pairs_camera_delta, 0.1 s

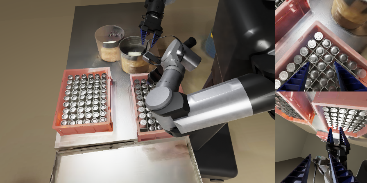R 50 -238 864, -26 96 -8, 95 27 19, 44. L 67 -64 878, -38 22 90, 65 -62 43, 59. Camera 860, 0 -57 -82

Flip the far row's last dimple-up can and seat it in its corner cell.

done
